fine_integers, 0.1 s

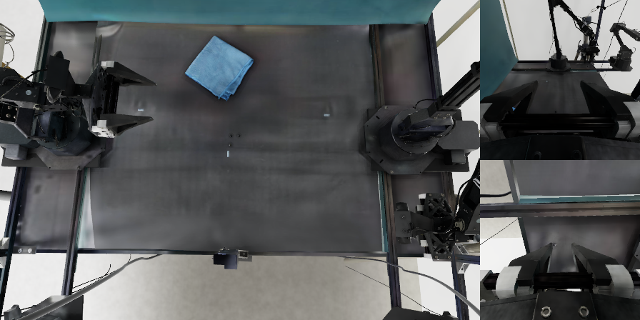R -244 -478 56, 1 0 -100, 100 -1 1, 29. L -4 175 295, -2 -100 -1, -100 2 1, 69. Camera -268 -18 925, 22 1 -98, 1 -100 0
-24365,-47787,5569,22297,22049,42,2901,-447,17508,29453,12111,-12147,11840,6911

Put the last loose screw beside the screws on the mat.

-25336,-48944,5058,22092,22251,53,2992,-441,17496,29453,12113,-12149,11843,6911
